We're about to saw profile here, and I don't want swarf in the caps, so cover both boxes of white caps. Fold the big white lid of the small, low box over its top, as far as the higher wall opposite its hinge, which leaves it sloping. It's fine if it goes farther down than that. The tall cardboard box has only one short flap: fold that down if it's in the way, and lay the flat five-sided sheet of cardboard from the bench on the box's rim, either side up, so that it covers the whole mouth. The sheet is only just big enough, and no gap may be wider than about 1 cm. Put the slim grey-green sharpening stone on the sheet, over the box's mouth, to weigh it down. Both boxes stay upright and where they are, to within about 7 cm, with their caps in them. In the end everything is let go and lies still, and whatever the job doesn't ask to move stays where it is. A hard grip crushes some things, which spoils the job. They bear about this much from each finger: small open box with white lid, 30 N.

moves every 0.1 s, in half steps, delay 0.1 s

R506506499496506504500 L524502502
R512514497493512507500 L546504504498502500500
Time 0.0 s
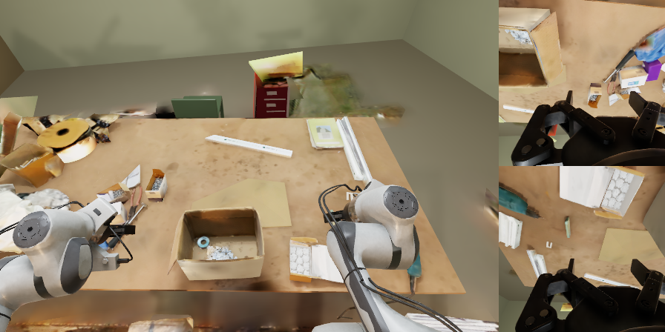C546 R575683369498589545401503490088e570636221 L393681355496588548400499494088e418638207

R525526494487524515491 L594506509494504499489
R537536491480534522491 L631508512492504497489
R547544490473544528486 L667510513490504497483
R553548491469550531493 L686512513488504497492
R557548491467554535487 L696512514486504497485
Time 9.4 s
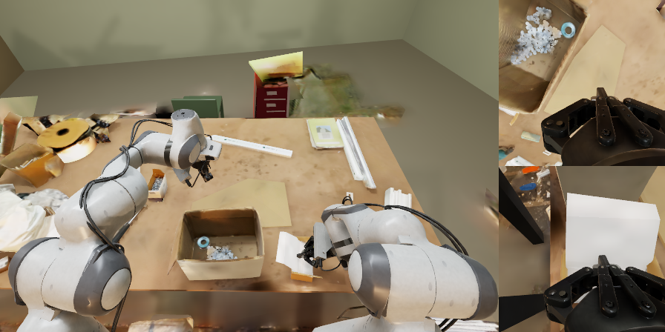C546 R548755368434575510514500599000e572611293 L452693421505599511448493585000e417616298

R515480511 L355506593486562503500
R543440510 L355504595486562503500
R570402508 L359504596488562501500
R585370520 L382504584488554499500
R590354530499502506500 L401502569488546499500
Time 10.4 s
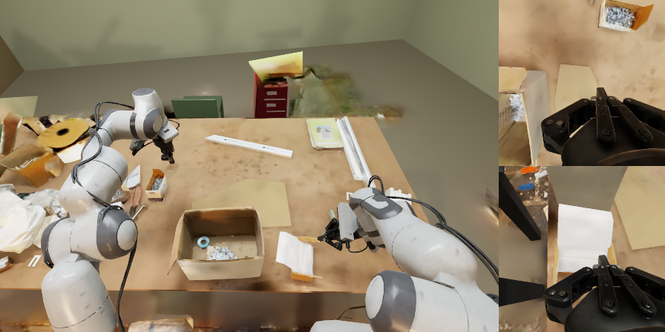C546 R566731375435575512514496599000e574610277 L413695447504600503492497600000e405634325

R500496498490498503500 L503494486494510497500
R502496498490498503500 L501498490494508497500
R502496498492496503500 L499502494496504498500
R502498500492498503500 L500504496
R504500502
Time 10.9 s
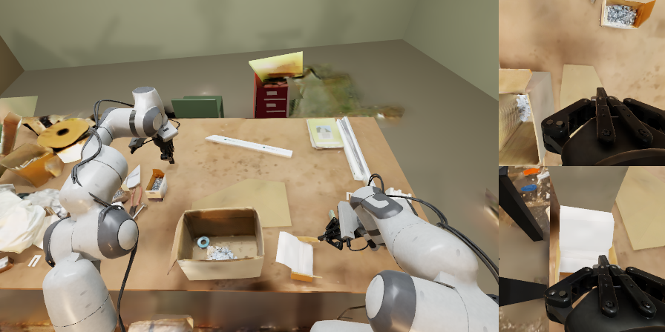C546 R566730374434575510513498599000e574610277 L413694446504600500496500600000e405635326

R504504504
R502504504
R500504502
hold
hold
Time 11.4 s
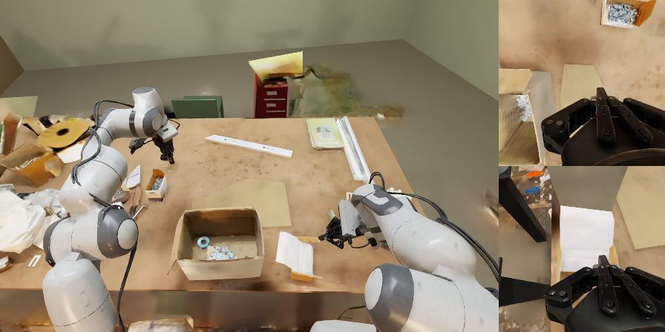C546 R567730375434574508513501599000e574610280 L413694446505600500496500600000e405635326

R496498500
R496498500
R496498500
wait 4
R496502522503498494500 L500514498
R492506545501498488500 L500532498
R486516591502494476500 L500564498
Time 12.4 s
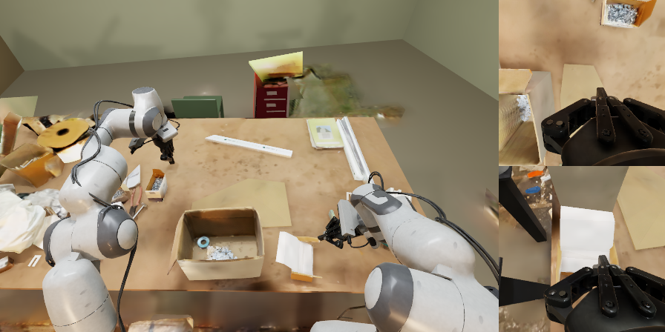C546 R566730376434575507512501599000e574610281 L413695445505600499496501600000e405635326

R480530629499492466500 L500592500
R475544662496490457500 L500622500
R471556680494490453500 L498640498
R472562692492490453500 L498652498
R472566696492490453500 L496656498
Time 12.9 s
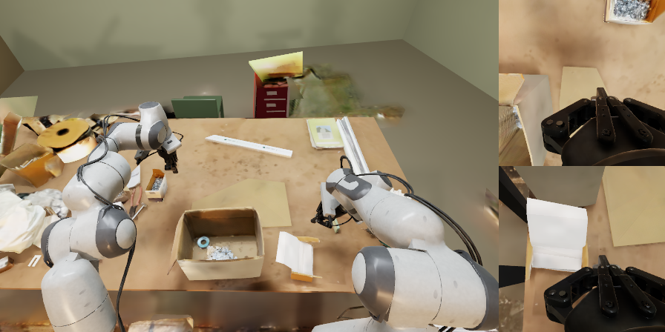C546 R562731397451587506507497600000e572612294 L414712445505600498497502600000e403636326

R474568700494490455500 L496656498
R473568702494490455500 L496652500
R474578700496490455500 L494650501504498502500
R474586698496490457500 L494650503506498505500
R473612682495490463500 L494650503506498505500
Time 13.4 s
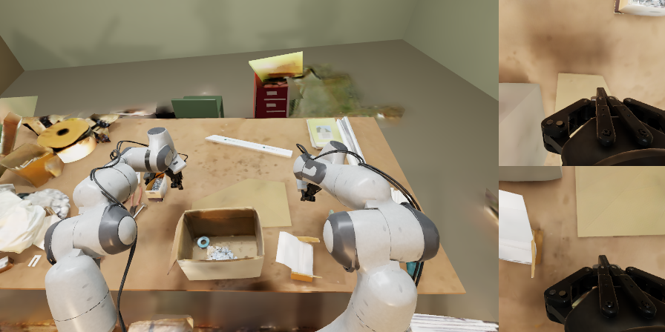C546 R558738430479598502500498600000e566622321 L414740444507600498497502600000e401640330

R475636666495492467500 L495650506506496505500
R485662625494494477500 L497640506503496506500
R490678591493498487500 L497628508503496506500
R497658558495498493500 L499602510505496507500
R500632544 L499580512505496507500
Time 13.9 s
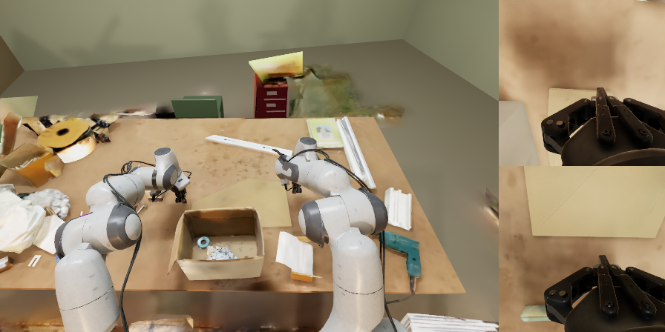C546 R553760453495600500496500600000e559642344 L414765442507600498496503600000e400648336

R499584530 L497548512505498507500
R496548522 L495524512505498507500
R495526514 L495510514505498507500
R495518510 L495504514505498507500
R496520504 L495504512505496507500
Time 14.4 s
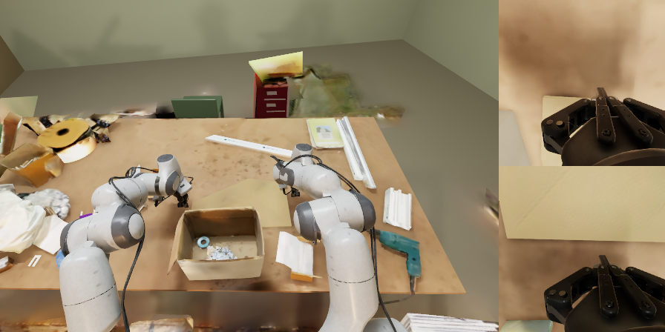C546 R554771457497600500495500600000e558651350 L414773442507600498497502600000e400652338

R496524500 L495504512505496507500
R496524498 L495504510504498504500
R496520500 L498504504
R496510502 L498504502
R494502503
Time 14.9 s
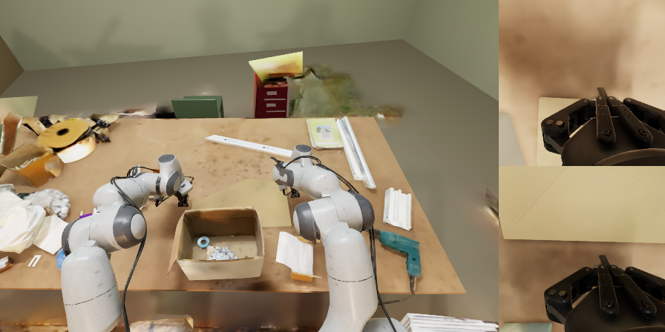C546 R554773457497600499495501600000e558653351 L414773444504600500496500600000e401652338

R496496504
R496496502
R498496500
hold
hold
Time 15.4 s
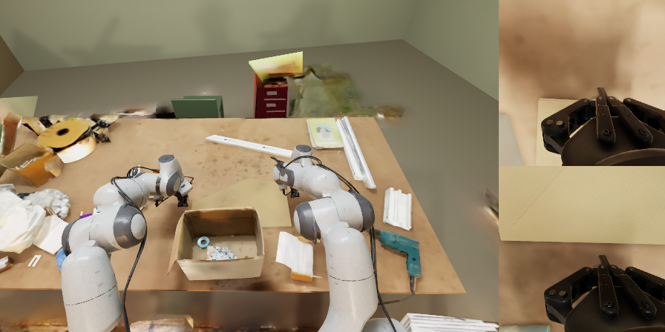C546 R554774458496600500495500600000e558653352 L413773444504600500495500600000e401652338

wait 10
R501504494 L502504502
R501512490500502500500 L502512502
R501518490 L504518502
R499522492 L504522502
R496522496 L504520502
R494520497 L504518504
R494520501 L506514505
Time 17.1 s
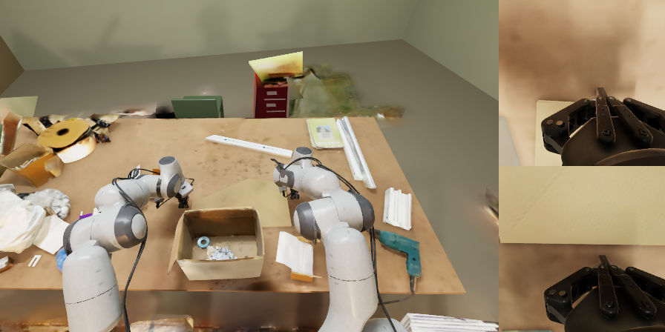C546 R554776457496600500496500600000e558653352 L414776443505600500495500600000e401653339

R492520503 L506510505
R492520503 L509510507
R489522505 L509510507
R486522505 L515510507
R482522504 L520514506
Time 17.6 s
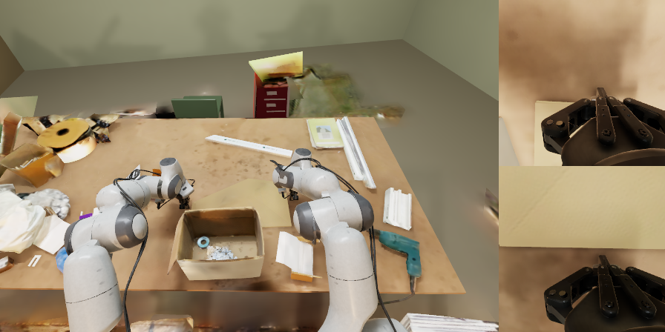C546 R552777456495600499496500600000e558654352 L415777443505600500496500600000e401654339

R484522505 L518518506
R481522506 L518520506
R480526504 L520524504
R480530504 L522526504
R482530504 L518526504
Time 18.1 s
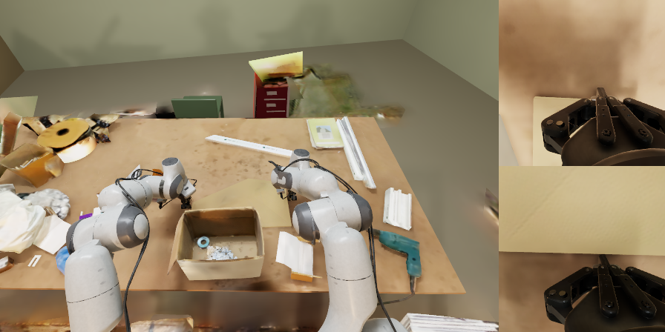C546 R550778456495600500495500600000e557654352 L417777444505600500496500600000e402654340

R486530503 L516526503
R488528503 L514528501
R488530503 L514528501
R500500500500500500500 L500500500
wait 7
R492502499 L508504501
R486506499498502498500 L516510499
R470506497 L530510501
R456506498 L544510502
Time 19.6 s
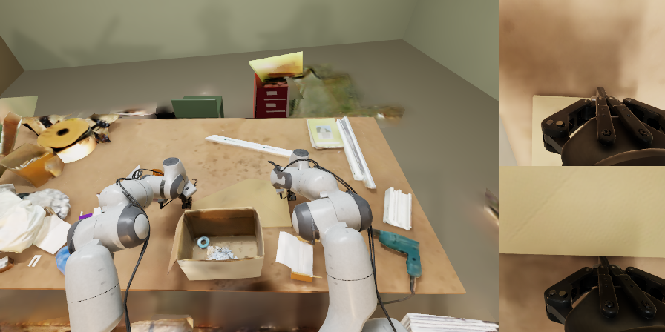C546 R550778456495600500495500600000e557654352 L417777444504600501495500600000e402654340

R448506497 L554510501
R438506496 L562510502
R438484500 L562488504
R438464502 L562466506
R439428506 L561430510
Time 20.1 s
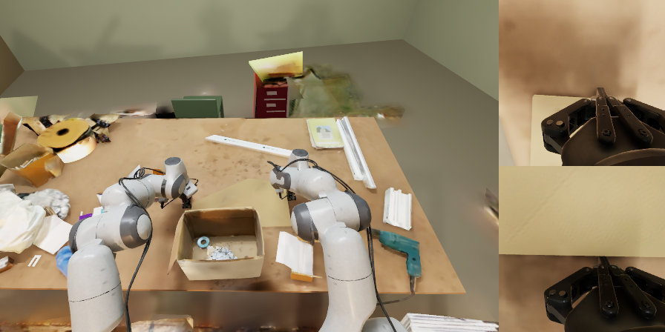C546 R550778457496600500496499600000e556654351 L417777444502600500495500600000e403654340

R439396506 L563396512
R440364503 L563362510498504496500
R442344501 L566340506499504494500
R444330495 L568324498499504492500
R445324491 L569316492497504490500
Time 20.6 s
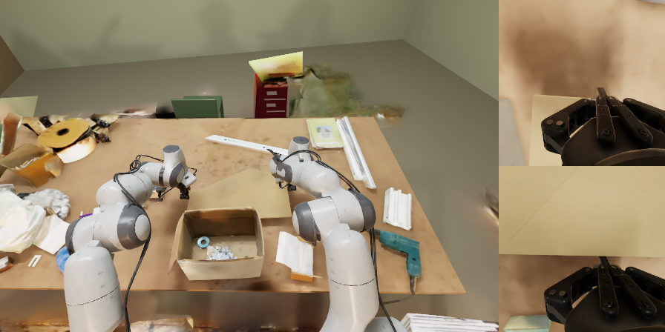C546 R549759460496600502496498600000e556648348 L416760448500600501495499600000e405649337

R445318487 L569312488497504490500
R445316485 L570308486497504488500
R442316477 L568310480497506488500
R440318472 L565312474499506486500
R425344439 L549340442499508486500
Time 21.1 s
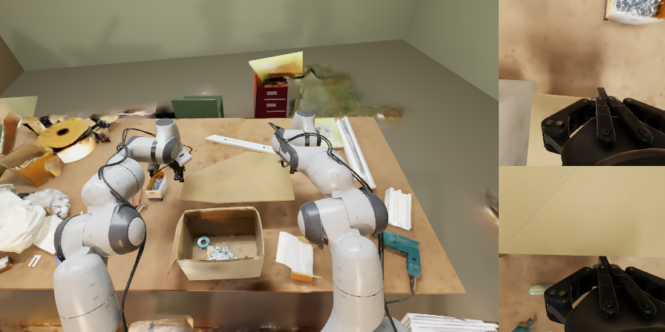C546 R549725460496600501495498600000e558638340 L416726449498600501492499600000e406638329

R412370410 L536368411499510486500
R395418372 L520418373497510486500
R384458343494502499500 L510460344497510486500
R380488320494502501500 L504492322497508488500
R380504314 L505510316499508488500
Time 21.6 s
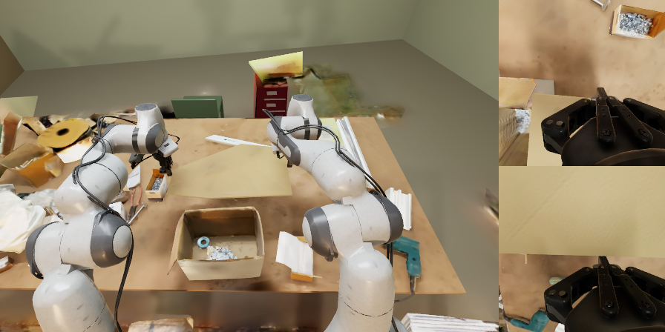C546 R541705447497600500495500600000e558627328 L408705435499600500492500600000e406626315

R381508312 L507516314503508490500
R383508313 L507518314505508490500
R380504314 L505518316505508490500
R380502316504502504500 L504518320507506491500
R382500322506502505500 L506518326507506491500
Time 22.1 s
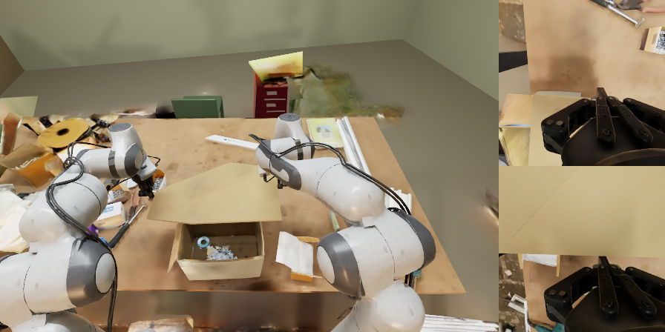C546 R528708418498600497495503600000e560615306 L396707406500600497493503600000e410614292

R385498329506502505500 L510518330509506491500
R395504352508502505500 L519524353509508491500
R403510377508502505500 L527532376509508491500
R421522420508502505500 L546546418507508491500
R434530456507504507500 L559556451507506491500
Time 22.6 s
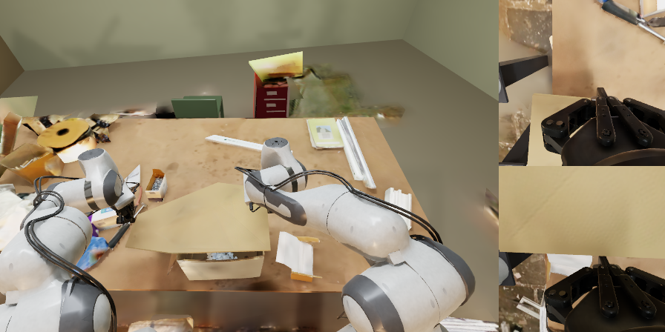C546 R517711391499600496495504600000e565611289 L385710380500600498493502600000e417610271

R441520483507504507500 L566546478505506490500
R444506497507504507500 L569532490505508490500
R442492501507502507500 L567516496505508490500
R439484504507502507500 L566508498505508492500
R439480504505502507500 L566506498503508492500
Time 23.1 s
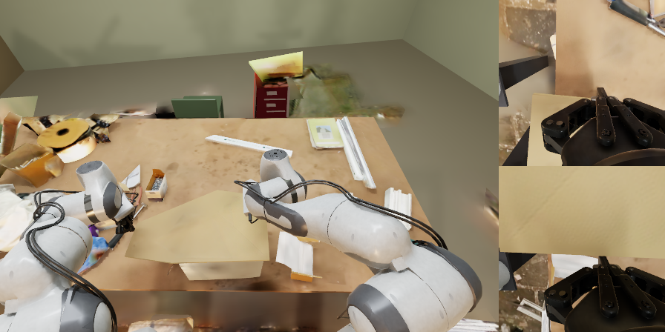C546 R517716387499600497495503600000e566610286 L384716376500600499493501600000e418610268

R440480503505502507500 L566506498503508492500
R440480503505502507500 L566506498503508492500
R440480503505502507500 L566506498503508492500
R441484505505502507500 L567514496503508492500
R441486507505502507500 L567522496503508492500
R441490507505502507500 L569530494503508492500
R443492509505502507500 L569534494503508492500
R445494509505502507500 L565534496503508492500
R449496509506502505500 L560530497503508492500
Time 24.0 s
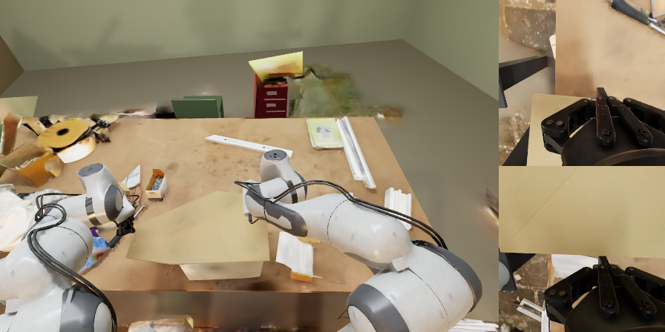C546 R517717387499600497495503600000e566610286 L384718375500600499493501600000e418610268

R455498510504502504500 L552524501503506492500
R463498509 L544518502501506494500
R473500510502500502500 L532512503500504496500
R483502510 L520510504
R491502511 L510506505500502498500
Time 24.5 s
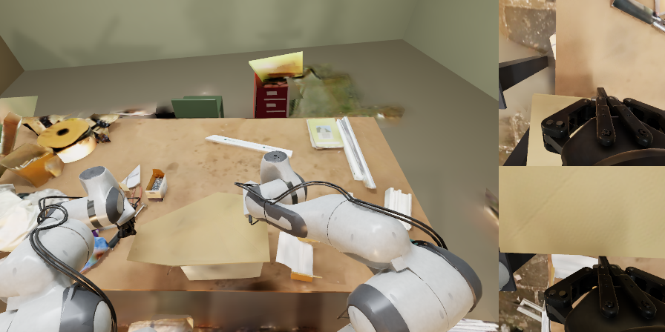C546 R517718386499600497495503600000e566610286 L385721375500600499493501600000e418610269

R501504512500500500500 L499504506500500500500
R523498514 L479500506
R547494514 L457498504
R595488519502496500500 L428488493500500500514
R635482520502494500500 L405478483500502502510
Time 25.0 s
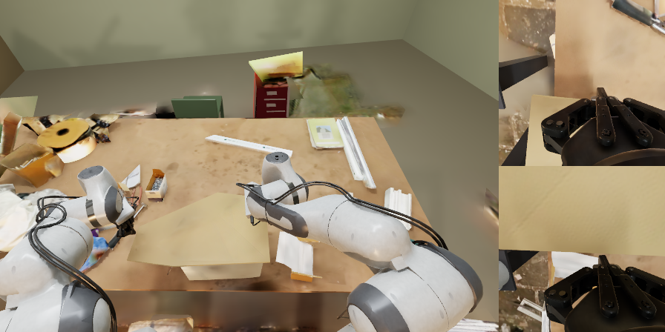C546 R520719386499600496495504600000e567610286 L383720375501600499491501600002e417610269

R664482529506472497514 L408468470500506502523
R678486532509452495509 L425460461498506502514
R663494537511434493516 L448454455496508502529
R643500539513424491507 L462448450496508502520
R627506544515420491517 L469444447498508502532
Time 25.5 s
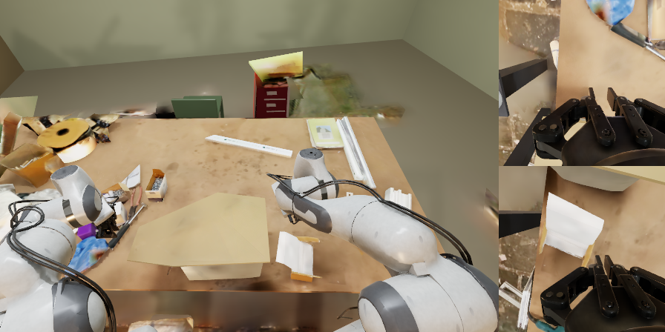C546 R547719391499600498472502596015e571610282 L368715372501600500489500599030e416610269

R618508545515418489509 L469444443498508502525
R618510547515416489516 L467444441498508502532
R620510549513416489509 L467446441498508502523
R622510549513416489516 L469450445498508502527
R624512553513416487509 L473454447496508502518
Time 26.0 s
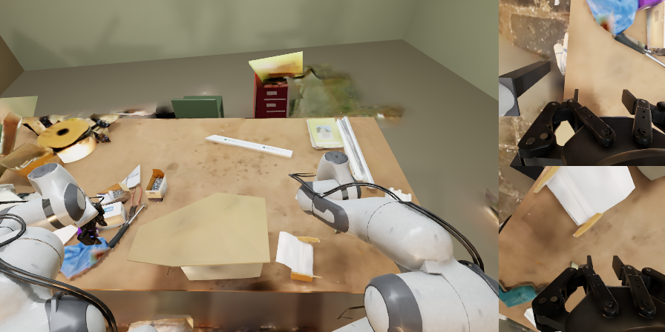C546 R567721397500600507428496569038e574610283 L363706365501600500489500599074e418610263

R625520556513416487516 L482466458496508502510
R627526558513416485509 L489480469496508502500
R625544562511418485517 L496490478496508502500
R623556565511418487509 L498496482496508502500
R608592570509428487513 L498496482496508502500
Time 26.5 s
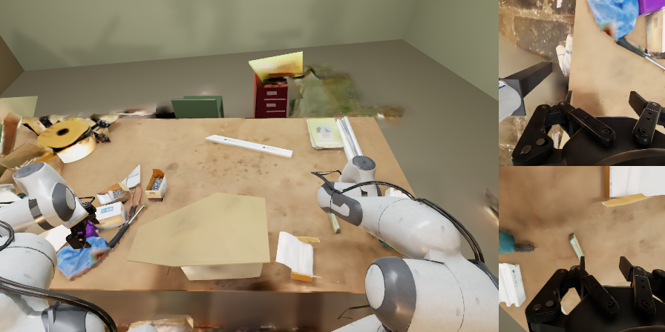C546 R588726404498599516403495523062e576611288 L360702362501600500490500599088e420611260

R595624577507438487505 L497496484496508502500
R567648576505458486500 L497496486498506502500
R547662575501476486500 L499496490
R532642567499488486500 L499496492
R523616560499492490500 L500498496
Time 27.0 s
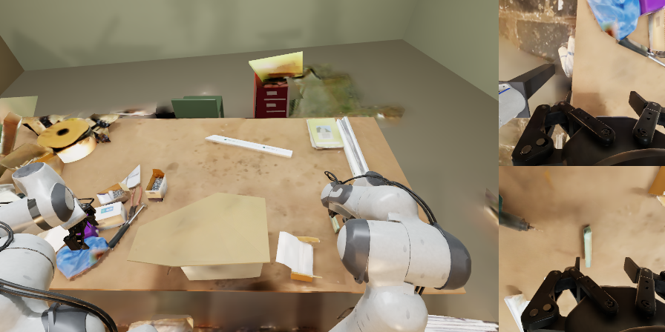C546 R598749411495598520400496494071e570616309 L359701360501600499493501600088e420611259

R519568552499494492500
R520530544501496494500 L502504500
R518502540502496496500 L502504500
R515490534504496498500 L502506500
R511490529 L502504500
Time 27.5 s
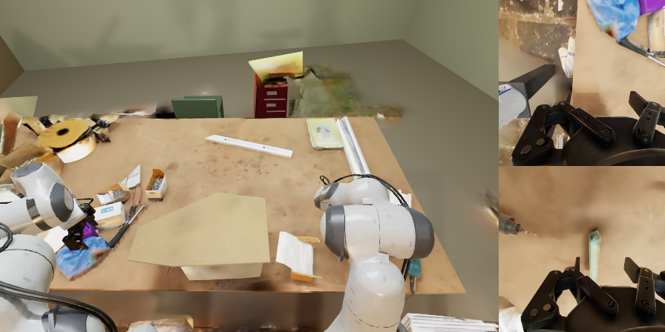C546 R600761414498598518400499493071e567622323 L359701359501600499493501600088e420611259

R510492527 L502504500
R508496521
R505500514
R501504506
R500506502
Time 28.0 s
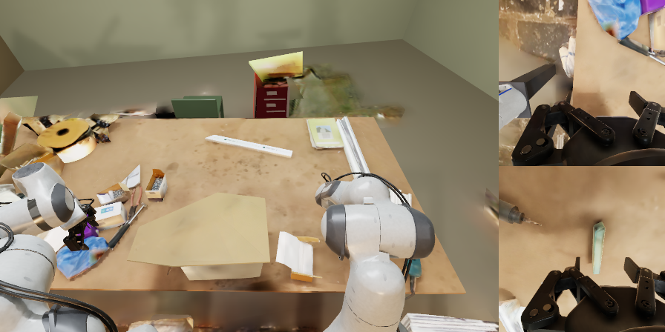C546 R601760418498598520400500491071e567623324 L360701359501600498493502600088e420611259

R498504500
hold
hold
R498498498
R498498498
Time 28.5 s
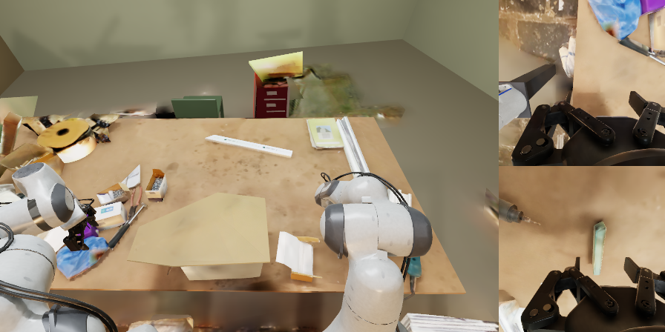C546 R601761418498598519400500491071e567623325 L360701359501600498493502600088e420611259

R500498498
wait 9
R498516502
R499534508
R501562514
R506588521
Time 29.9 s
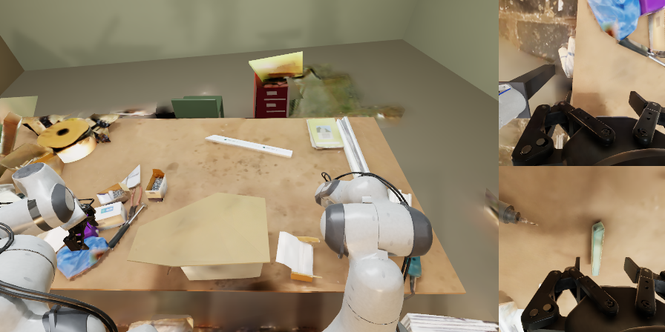C546 R600762418496598519400498491071e567624326 L360701359500600499493501600088e420611259

R510592525
R514586525501500492500
R512562521501500492460
R512538519503500492460
R511520515503500494460
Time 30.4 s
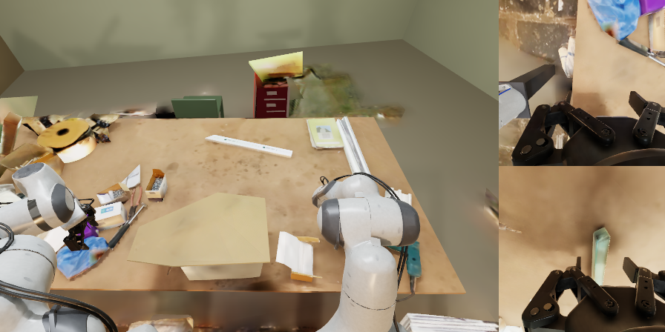C546 R600774419496598518401497490063e568630333 L360701359500600499493501600088e420611259

R511510513503500494460
R509510509502500496460
R509510507502500496463
R508512505502500496473
R506510503500502496482
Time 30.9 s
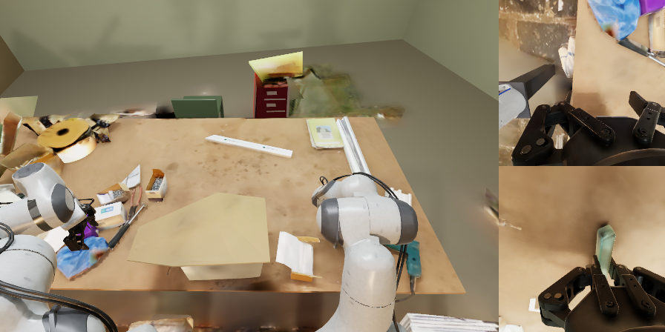C546 R601774421497598519401498490018e568631335 L360701359500600499493501600088e420611259

R504510502500502496482
R504510500500502498482
R504510500
R502510500
R502510500
R502510500
R501488494
R497464490
R490416479500500498490
R483368468
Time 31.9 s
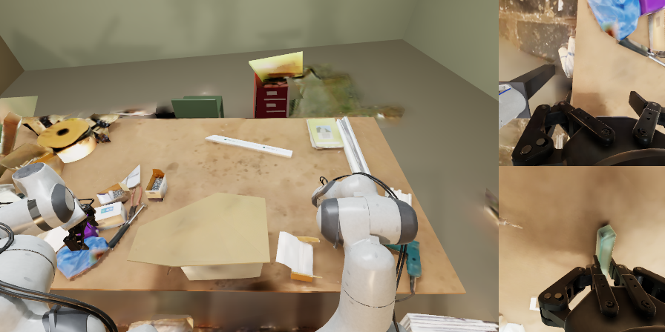C546 R601774421498598520401500490018e568630333 L360701359500600499493501600088e420611259

R468322455500498502490
R453294439497498506490
R449284425497500508490
R447286417497500510490
R444296411497502510490
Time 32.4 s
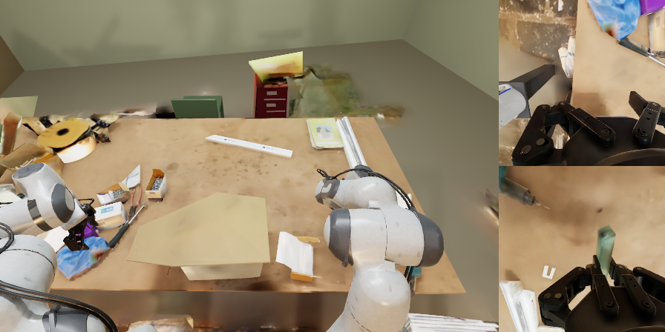C546 R600746420502598520401504486018e568619315 L360701359500600499493501600088e420611259

R442304410499502510490
R424318409499500508490
R406330409497500506490
R374358410497498506490
R355384412
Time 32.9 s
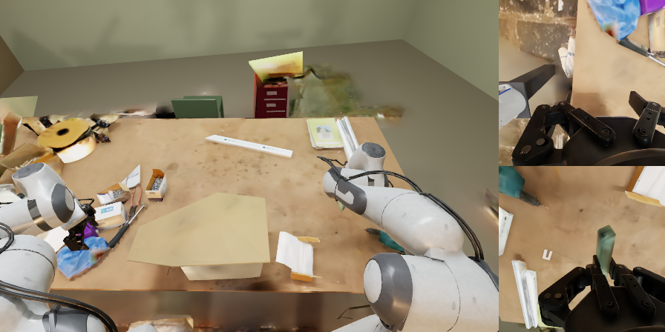C546 R588712411498598520401501484018e576611286 L360701359500600499493501600088e420611259

R339424415498498502490
R333454418
R330482422496500498490
R332496426496500498490
R336504431496500496490
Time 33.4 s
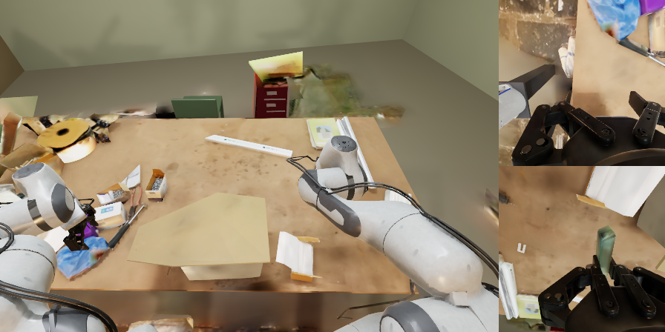C546 R555699402495598520402499479018e577611273 L360701359500600499493501600088e420611259

R337504433498500498490
R339504437
R339502441498502500490
R336504447498502500490
R334506453498502500490
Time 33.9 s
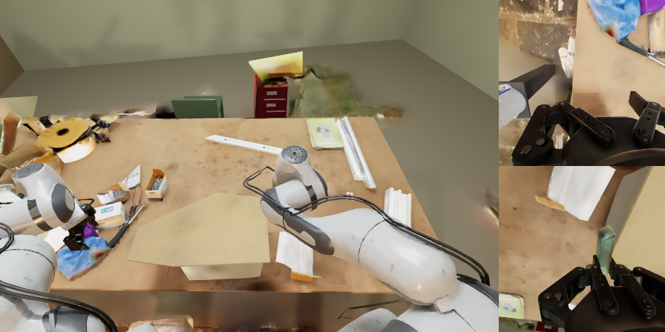C546 R522701391495598520403500475018e574611273 L360701359500600499493501600088e420611259

R329504462498502500490
R326502466498502502490
R324502470498502502490
R324502472498502500490
R326502474498502500490
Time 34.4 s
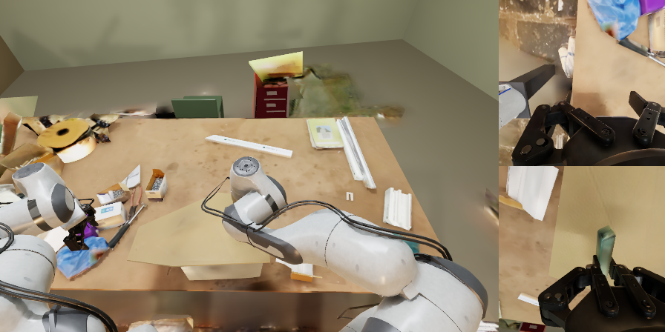C546 R489703382494598519404500471018e566610279 L360701359500600499493501600088e420611259

R330502474
R361514483500504498490
R394526490500504496490
R444540501503506494490
R477546510503506494490
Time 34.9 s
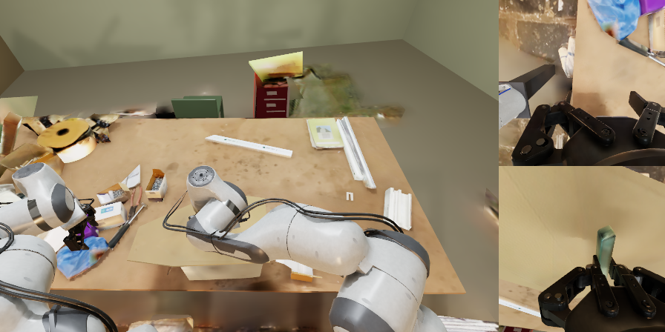C546 R460707376492598517405498468018e555612290 L360701359500600499493501600088e420611259

R497530512504506496490
R505510511504506496490
R509494509506506497490
R511486507506508497490
R511484507506508497490
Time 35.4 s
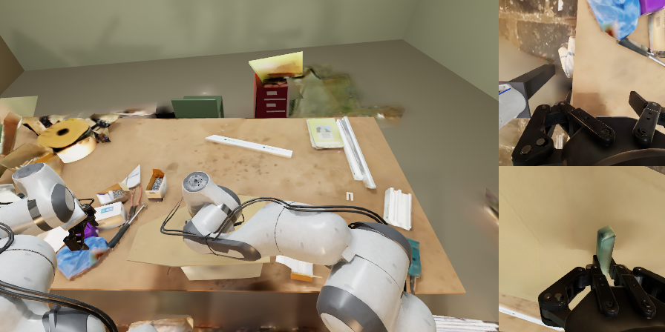C546 R457713377492598516405498468018e551613295 L360701359501600499493501600088e420611259

R512486505506506497490
R512488503504506496490
R510490499
R511492495
R511494495
